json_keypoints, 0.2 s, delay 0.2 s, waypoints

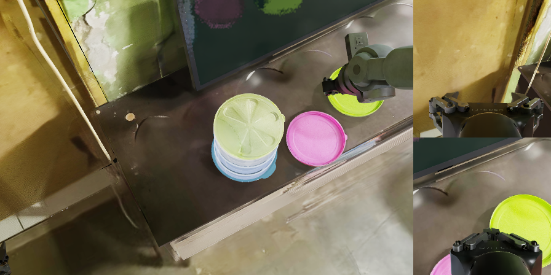R 475 -495 33, 32 -12 -94, -35 -94 0, 2. L 419 346 228, 78 -21 -58, -26 -97 0, 102. Camera 108 32 1093, 34 -17 -92, -44 -90 0
{"right": {"points": [437.5, -480.6, 146.2, 479.2, -484.6, 33.2, 471.6, -505.0, 33.3]}, "left": {"points": [325.1, 370.9, 297.7, 403.4, 286.7, 227.8, 434.8, 404.4, 227.3]}}

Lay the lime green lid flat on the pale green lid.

{"right": {"points": [438.2, -480.7, 171.4, 480.5, -484.8, 58.7, 473.8, -503.6, 58.7]}}
